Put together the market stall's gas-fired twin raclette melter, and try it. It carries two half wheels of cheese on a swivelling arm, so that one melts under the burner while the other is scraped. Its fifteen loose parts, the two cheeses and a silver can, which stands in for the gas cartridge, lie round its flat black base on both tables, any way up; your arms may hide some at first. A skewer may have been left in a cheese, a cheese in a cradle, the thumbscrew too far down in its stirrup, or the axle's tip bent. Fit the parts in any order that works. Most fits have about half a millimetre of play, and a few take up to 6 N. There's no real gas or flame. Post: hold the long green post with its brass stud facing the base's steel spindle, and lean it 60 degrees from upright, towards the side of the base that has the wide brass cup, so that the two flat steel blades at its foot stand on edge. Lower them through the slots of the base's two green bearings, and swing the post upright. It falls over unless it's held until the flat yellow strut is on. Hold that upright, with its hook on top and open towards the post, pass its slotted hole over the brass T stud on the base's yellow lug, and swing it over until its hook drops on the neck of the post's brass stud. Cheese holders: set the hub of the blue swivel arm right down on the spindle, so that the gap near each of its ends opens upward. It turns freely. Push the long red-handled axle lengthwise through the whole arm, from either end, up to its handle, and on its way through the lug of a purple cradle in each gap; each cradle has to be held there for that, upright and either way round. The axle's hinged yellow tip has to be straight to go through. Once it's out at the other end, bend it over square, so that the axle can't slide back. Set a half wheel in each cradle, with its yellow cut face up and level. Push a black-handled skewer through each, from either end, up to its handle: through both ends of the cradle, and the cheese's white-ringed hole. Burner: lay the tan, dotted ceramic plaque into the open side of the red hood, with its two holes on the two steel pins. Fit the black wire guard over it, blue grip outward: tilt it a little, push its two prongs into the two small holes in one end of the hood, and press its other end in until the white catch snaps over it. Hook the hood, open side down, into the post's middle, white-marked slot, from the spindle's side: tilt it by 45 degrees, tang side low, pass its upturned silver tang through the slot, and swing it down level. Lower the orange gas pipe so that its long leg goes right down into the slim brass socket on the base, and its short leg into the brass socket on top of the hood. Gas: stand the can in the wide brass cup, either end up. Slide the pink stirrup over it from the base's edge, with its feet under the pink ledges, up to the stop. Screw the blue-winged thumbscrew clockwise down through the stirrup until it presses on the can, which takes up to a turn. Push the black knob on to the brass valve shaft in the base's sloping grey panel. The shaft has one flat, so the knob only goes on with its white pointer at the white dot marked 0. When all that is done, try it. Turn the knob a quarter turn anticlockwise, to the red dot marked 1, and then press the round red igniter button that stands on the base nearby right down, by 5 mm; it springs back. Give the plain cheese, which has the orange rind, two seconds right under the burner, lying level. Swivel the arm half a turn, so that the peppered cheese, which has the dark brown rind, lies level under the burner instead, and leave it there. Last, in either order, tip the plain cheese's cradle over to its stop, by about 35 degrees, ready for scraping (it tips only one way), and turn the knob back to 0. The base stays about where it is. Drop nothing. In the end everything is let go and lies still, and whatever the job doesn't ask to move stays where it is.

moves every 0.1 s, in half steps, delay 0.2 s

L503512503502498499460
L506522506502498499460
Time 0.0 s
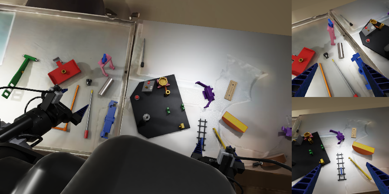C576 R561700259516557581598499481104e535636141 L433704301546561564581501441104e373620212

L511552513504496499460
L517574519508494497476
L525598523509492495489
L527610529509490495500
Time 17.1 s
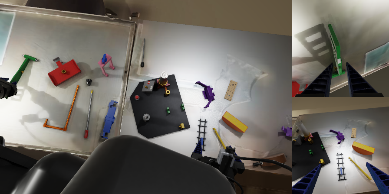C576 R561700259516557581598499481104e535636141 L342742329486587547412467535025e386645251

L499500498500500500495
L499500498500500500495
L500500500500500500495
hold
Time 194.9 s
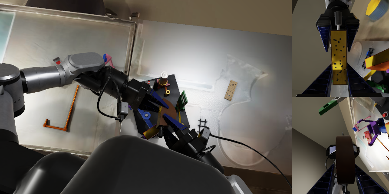C576 R511679278444513582467587464043e581641167 L516683284587512451468587464030e407636288

R526498464 L501494504504504507490
R516500478 L501488508509508514490
R504490486503496497500 L503472514519516525490
R498482488508494493500 L503464514525524536490
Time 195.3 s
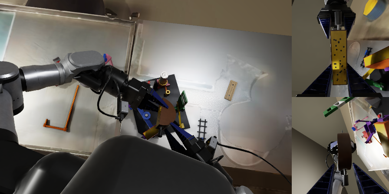C576 R516678271444513582467587464043e582636161 L515683285585516450463587466030e408632290

R492464484519488487500 L507452519529528536490
R488450479526482485500 L505456520530528538490
R489452481525482485500 L501460516525524536490
R490458482521486488500e522478509 L501466515521522531490
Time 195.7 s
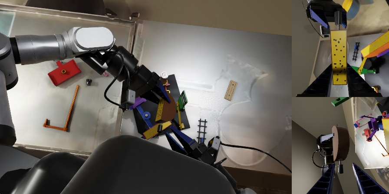C576 R515671268439508579475592471043e584633160 L515677289568547443437577489030e413614300

R494472487516490492500 L503480509515516520490
R493484492509494495500 L505486513510508511490
R497494497503498497500 L500496506504504505490
R499500498 L503498503
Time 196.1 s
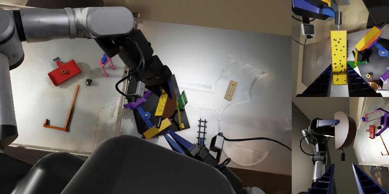C576 R513663265433502574484597483043e587629161 L515671291549566442424564508030e423601305

R502504499
R502504499
R502504499
R502504499
R502504499
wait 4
R494500506500500500485
R486500513500500500485
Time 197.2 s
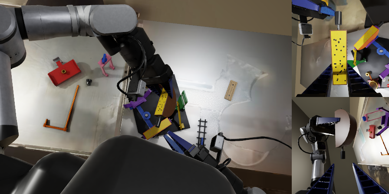C576 R513663265432502574485597484043e587629162 L515670291547567442423563510030e425600305

R477498519501498502492
R474496522
R474498524
R476498521
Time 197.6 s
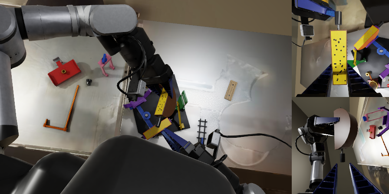C576 R510663268432502573485597484029e587632164 L515670292547567443423563510030e425600305

R480498515
R483498512
R490498508
R494498502
